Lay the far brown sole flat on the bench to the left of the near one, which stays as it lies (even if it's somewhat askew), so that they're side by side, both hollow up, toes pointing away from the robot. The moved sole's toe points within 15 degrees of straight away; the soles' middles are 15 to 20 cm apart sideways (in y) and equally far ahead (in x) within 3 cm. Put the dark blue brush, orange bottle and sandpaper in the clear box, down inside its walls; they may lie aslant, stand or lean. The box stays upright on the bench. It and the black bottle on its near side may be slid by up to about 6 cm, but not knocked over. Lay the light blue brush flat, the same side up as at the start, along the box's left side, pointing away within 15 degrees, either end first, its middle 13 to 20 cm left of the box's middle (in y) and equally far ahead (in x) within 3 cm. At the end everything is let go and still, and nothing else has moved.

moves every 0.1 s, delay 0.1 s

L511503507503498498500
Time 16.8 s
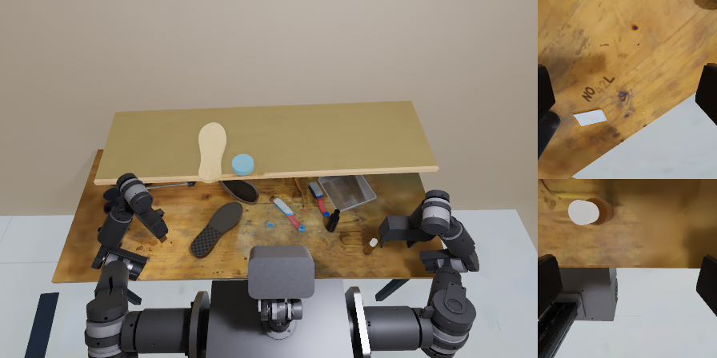C556 R604755353497600501600503498086e643728330 L395767369497600495573499432086e372736334

L523506513505495495500
L536509520508493493500e504504500
L546512526511491491500e507507499
L551514529513490491500
L554514530513489491500
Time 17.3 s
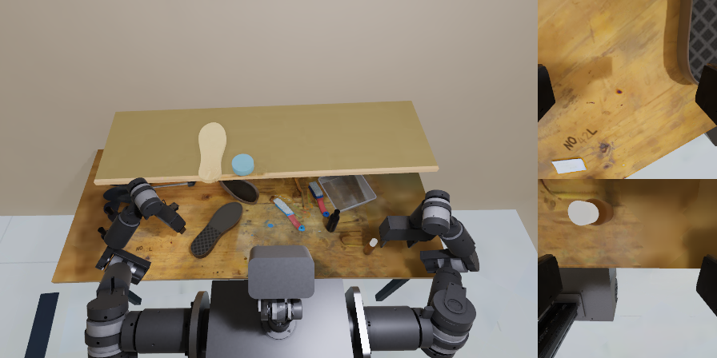C556 R604755353497600501600503498086e643728330 L413770381509599512581500442086e376740333

L554514529515489490460
L555514528517490491460
L554514525518489492460
L554513524520489491460
L554512520522490491468
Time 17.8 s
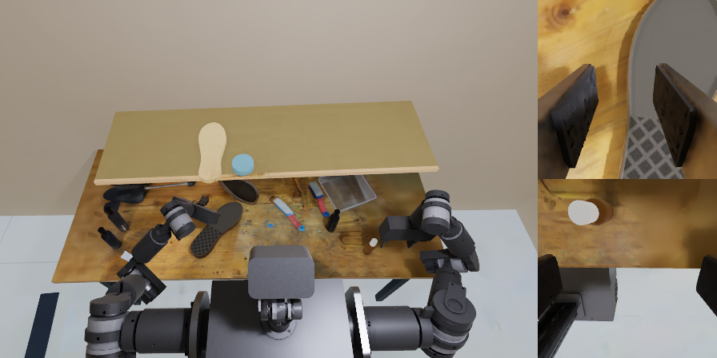C556 R604755353497600501600503498086e643728330 L442777397519587546592501460024e389753327

L552511517524489492483
L547509514523490494500
L544508511521491495500e539525457
L536507509518493496500e538520460
L530508506515494496500
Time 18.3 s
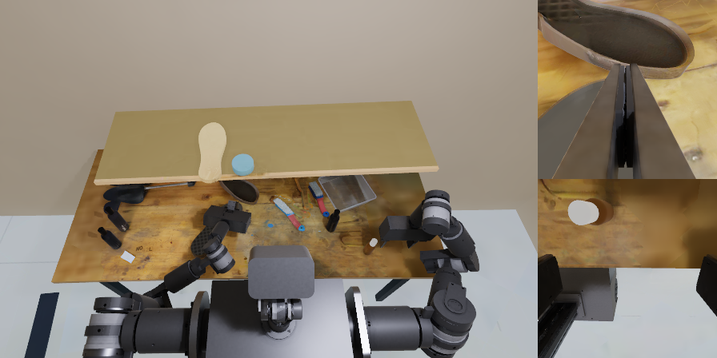C556 R604755353497600501600503498086e643728330 L468781407517556581598501479000e405767309

L522505504511495498500
L515503502508497499500
L507500502504499499500e511502491
L502501500e507501493
hold
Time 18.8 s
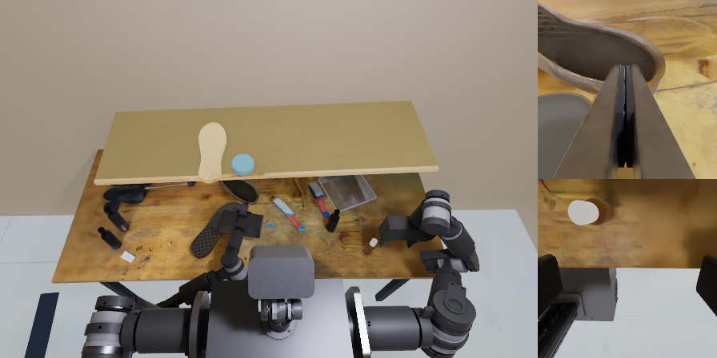C556 R604755353497600501600503498086e643728330 L476783410513543589599501485000e414770301

hold
hold
L501509500498499501500
L501517501495499501500
L502515505495500501500
L504510508497500501500
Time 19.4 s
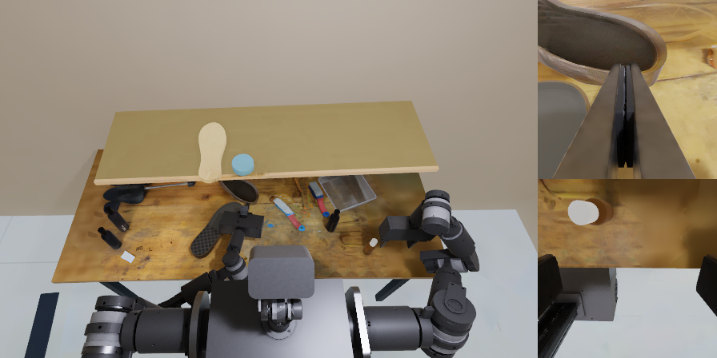C556 R604755353497600501600503498086e643728330 L476788410513547587599501485000e415770302

L507505514
L509501520
L512499527
L514499532
L500500500
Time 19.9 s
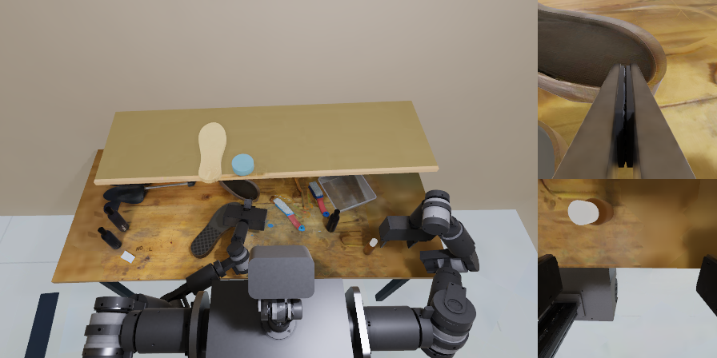C556 R604755353497600501600503498086e643728330 L480788418513548587599501485000e419767308

L500500500500500500500
L503500507
L501498503
hold
hold
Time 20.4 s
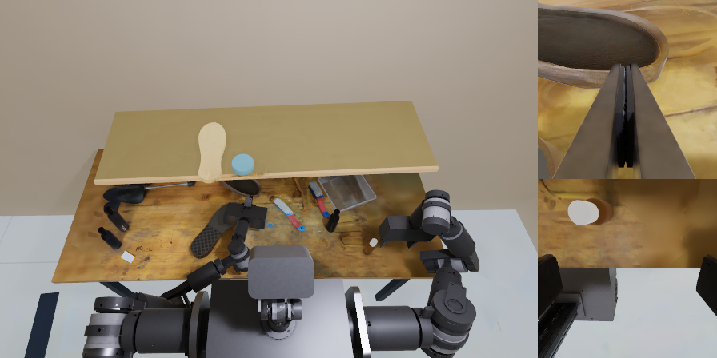C556 R604755353497600501600503498086e643728330 L480789419512548587599503485000e419766309

L502500503
L503500507
L504500508
L504499509501500500500
L503499508e498495511
L503499507e497495511
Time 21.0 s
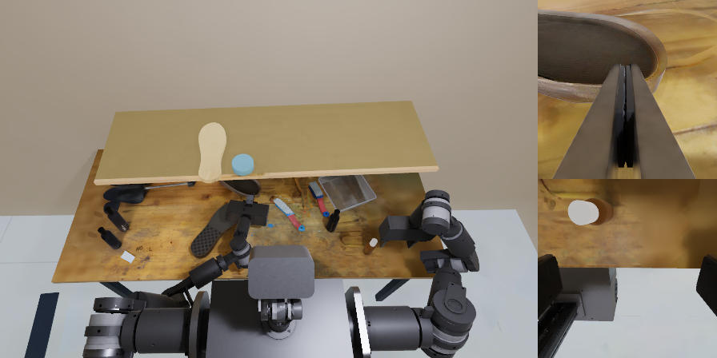C556 R604755353497600501600503498086e643728330 L481789423512547587599502485000e421765312

L503499508501500500500
L504499509
L504499509
L504499508501500500500
L503500508
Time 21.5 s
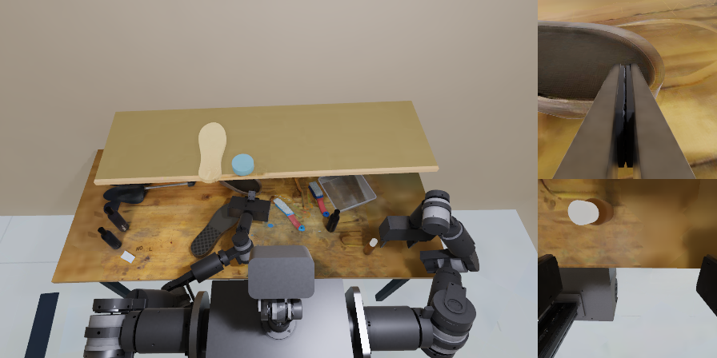C556 R604755353497600501600503498086e643728330 L483788427512546588599503485000e421762317

L503500507e499495509
L503499507e498494510
L503499508501500500500
L503499508
L503499508
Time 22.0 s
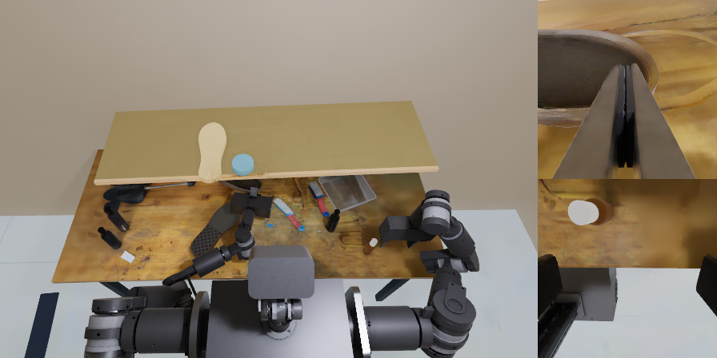C556 R604755353497600501600503498086e643728330 L485788432513545589599502485000e422759321

L503500508
L503500507501500500500
L503499506
L502499504
L502500504
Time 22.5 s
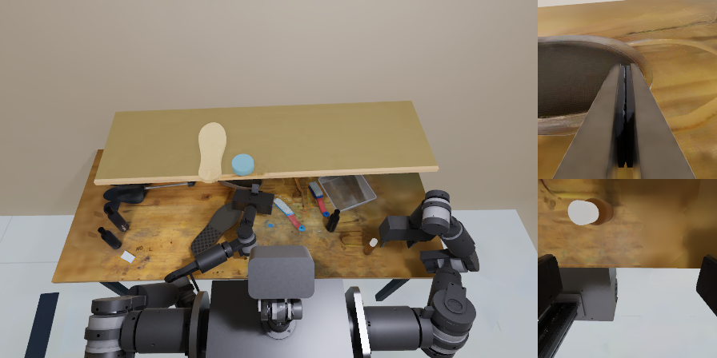C556 R604755353497600501600503498086e643728330 L486787435513544589599503485000e424757323

L502500504
L502500504e498495507
L501500504501500499500e498495507
L501499504
L502500504
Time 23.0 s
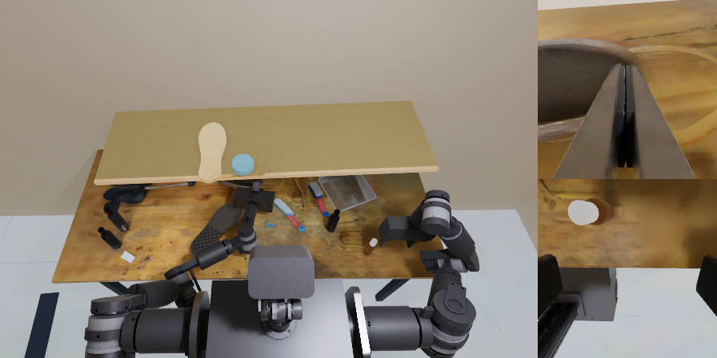C556 R604755353497600501600503498086e643728330 L487787438513543589599502485000e424755326

L501500503
L501500502
L501500502
L501499503
L501500502
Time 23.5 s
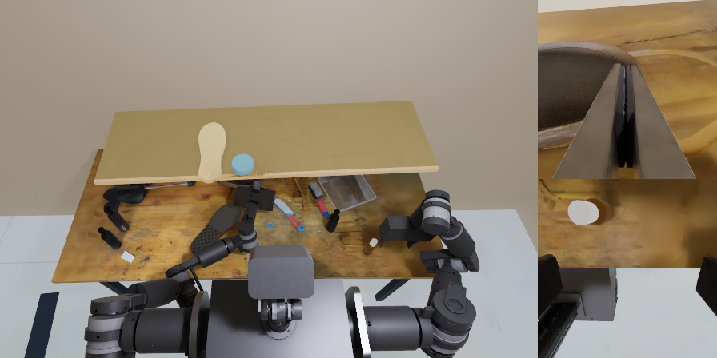C556 R604755353497600501600503498086e643728330 L488787439513543589599502485000e425754327

L501500502
L501500502
L501500502
L501500502
L501500502
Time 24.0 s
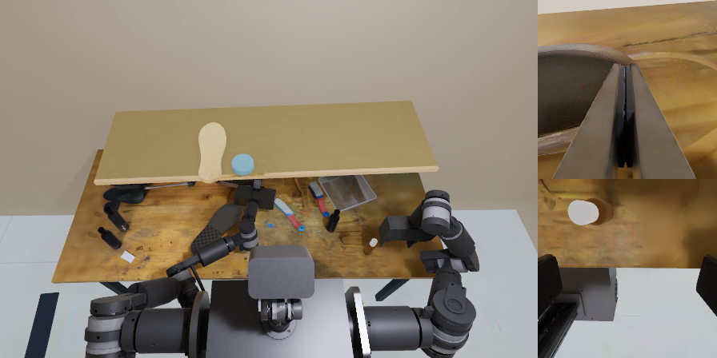C556 R604755353497600501600503498086e643728330 L488787440513543589599502485000e426753328

L501500502
L500500502501500500500
L500500502
hold
hold
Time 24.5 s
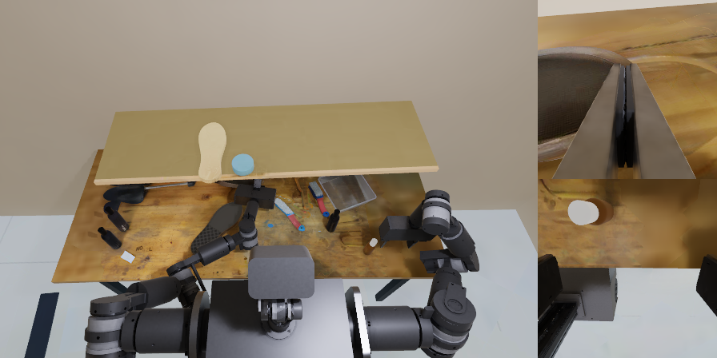C556 R604755353497600501600503498086e643728330 L489787441513542590599502484000e425752328

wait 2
L492490504500501500500
L483481508500502500500
L468486517500504500500
L457493524500506499500
L450498527500506500500
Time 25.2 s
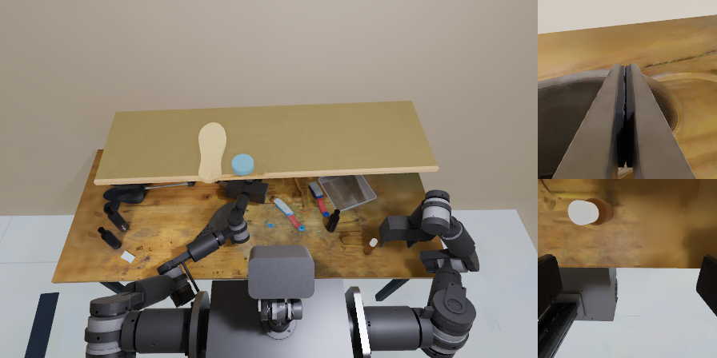C556 R604755353497600501600503498086e643728330 L479782447518542589598502479000e416752330

L449500527500506500500
L447501528500506500500
L448500529500506500500
L451500527500506499500
L453500525500505500500
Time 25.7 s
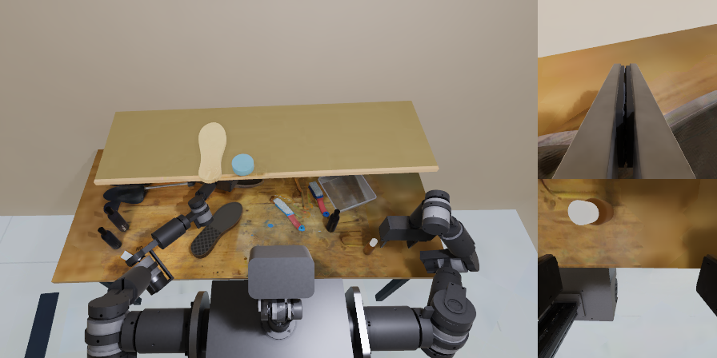C556 R604755353497600501600503498086e643728330 L451782461529542586595501468000e393745336

L462501521500504500500
L469502517500504500500
L477501513500503500500
L484498510
L493499504
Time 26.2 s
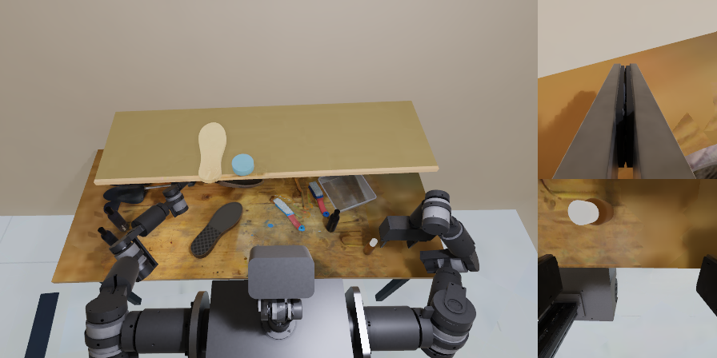C556 R604755353497600501600503498086e643728330 L433783470534543584592501462000e385734342

hold
hold
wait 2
L501508500498501501500
L502516500496501502500
L502515499496501502500
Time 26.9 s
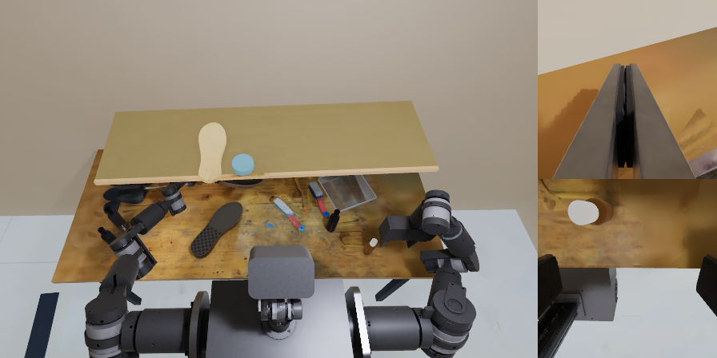C556 R604755353497600501600503498086e643728330 L432786471534545582592501461000e386732343

L503511498497501501500
L503505493
L504502488
L505501481
L504501475
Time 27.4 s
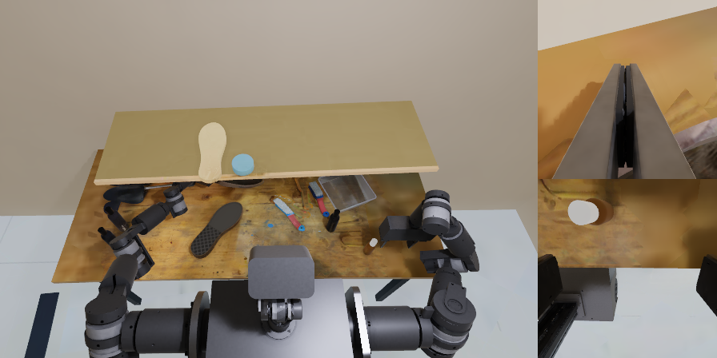C556 R604755353497600501600503498086e643728330 L435789467535548580591501459000e385732343

L503502470
L502502467
L500500500
L500500500500500500500
L499496506
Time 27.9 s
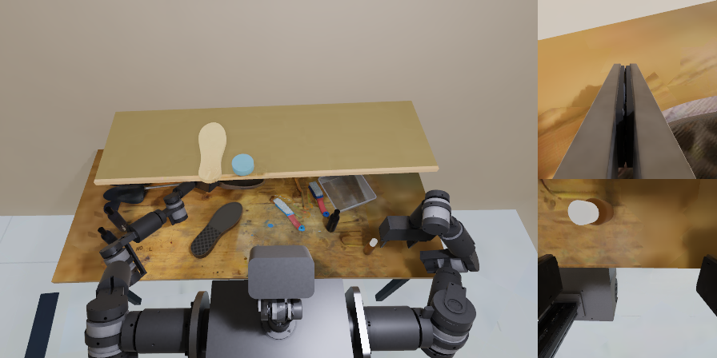C556 R604755353497600501600503498086e643728330 L437788461536547581591501459000e378736338

L500498502
hold
hold
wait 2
L493499503500504500500
L486497505500508501500
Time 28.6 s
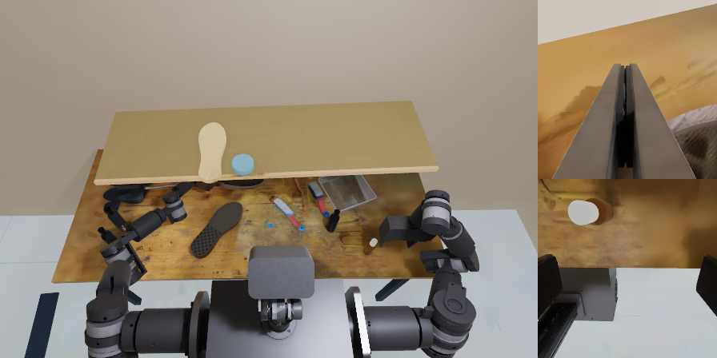C556 R604755353497600501600503498086e643728330 L436787461537547580591500458000e378734339

L481497504500510501500
L482498501500511500500
L485502498499509501500
L491507495499508502500
L496505497500505501500
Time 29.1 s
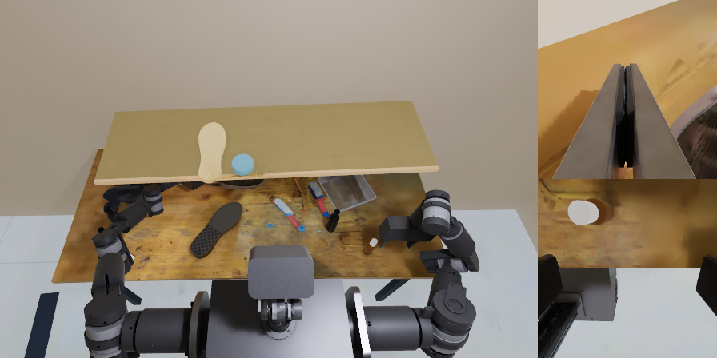C556 R604755353497600501600503498086e643728330 L428788462550548572582501443000e376725343

hold
hold
hold
hold
L501500497
L502500493500501500500
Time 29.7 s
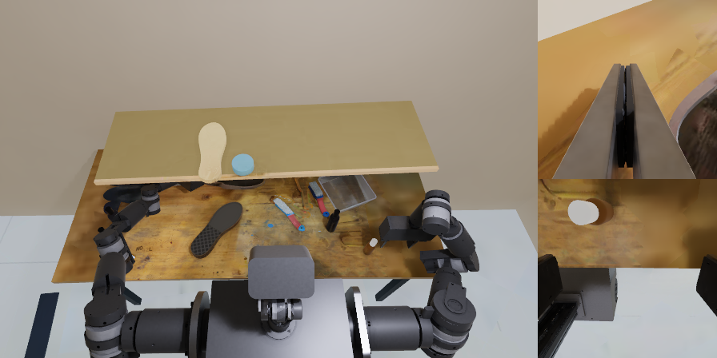C556 R604755353497600501600503498086e643728330 L428789461552548571580501440000e376725343

L502500491499502500500
L502500491
L502500491500502500500e492508492
L502501491e493509492
L503501491500502500500
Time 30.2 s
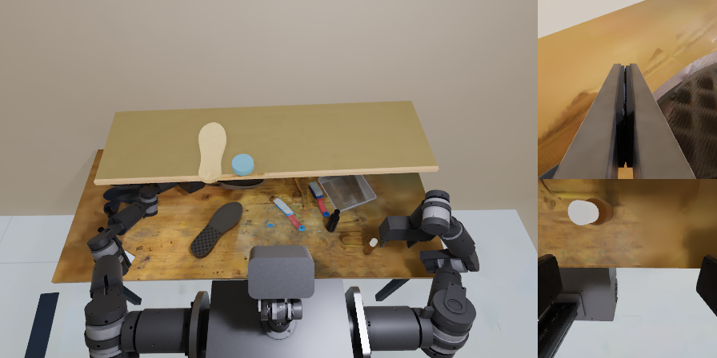C556 R604755353497600501600503498086e643728330 L429787457554548569579501438000e372726341

L503501490
L502501490500502500500
L502502491
L502502491
L503502490500502500500e496509492
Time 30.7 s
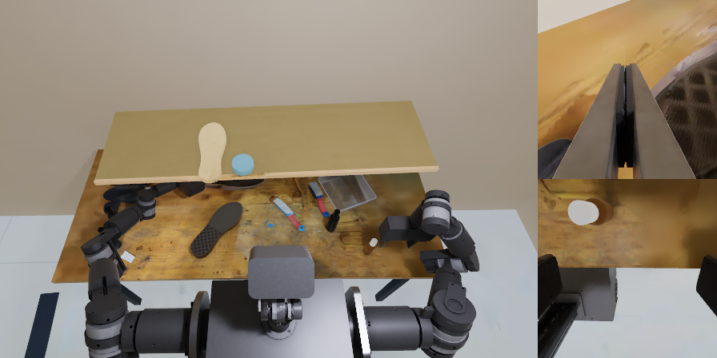C556 R604755353497600501600503498086e643728330 L430787453555548568577501437000e368727338

L503502490e497510492
L503504489500503501500
L503503489
L504502490499502500500
L503503490
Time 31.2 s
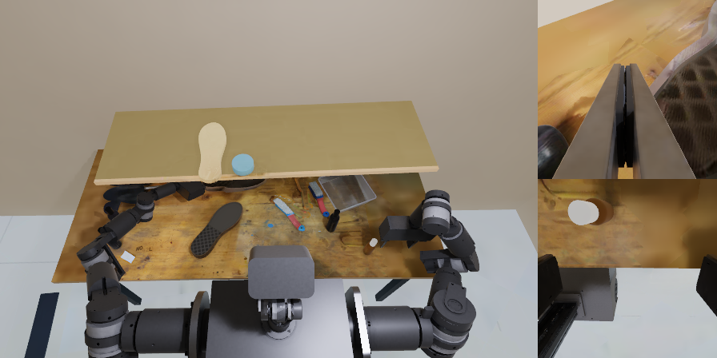C556 R604755353497600501600503498086e643728330 L431787448557548567575502434000e365729334

L503502490500502500500e496507493
L503502489e497508492
L503502490500502501500
L503502491500502500500
L503502491499502500500
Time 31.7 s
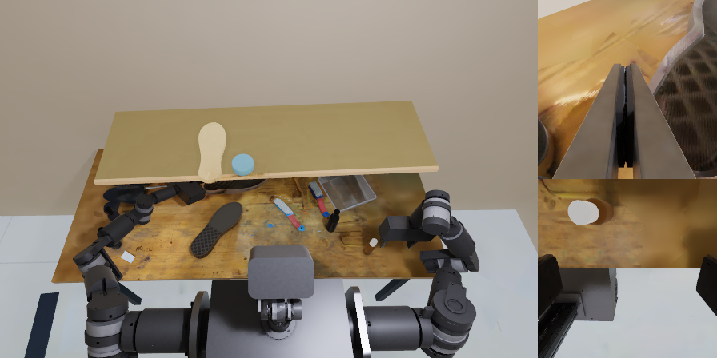C556 R604755353497600501600503498086e643728330 L433787443559548565573502432000e363731332

L503502491
L502501492500502500500e498506494
L502501493e499508494
L501501494
L502501494500501500500
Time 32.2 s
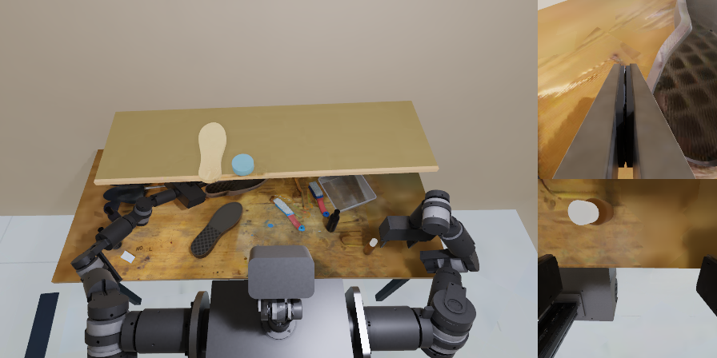C556 R604755353497600501600503498086e643728330 L434788439561548563571502430000e361732329

L501501495
L501501496500501500500
L501501496
L501500496
L501501497499501500500
